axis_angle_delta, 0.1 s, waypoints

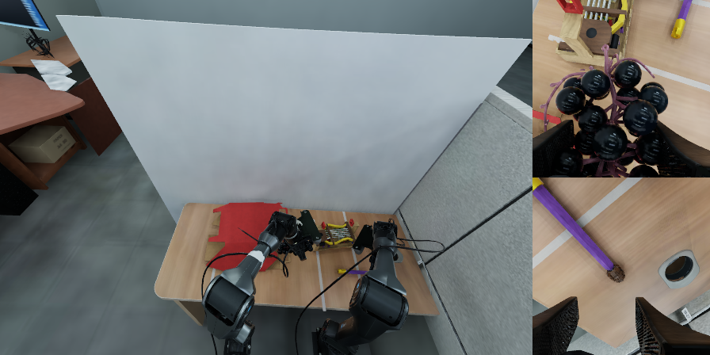R 251 -348 128, 1 -31 -95, 81 -56 19, 47. L 277 -36 170, 22 -34 -91, -93 -37 -8, 64. Camera -120 79 924, 69 3 -72, 8 -100 3

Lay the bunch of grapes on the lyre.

right position: -0.4 -1.4 -0.5; rotation: -0.06 0.28 0.96 10.6; gripper: 4.7
left position: -0.6 -6.3 -0.4; rotation: 0.21 0.16 -0.96 6.2; gripper: 4.0
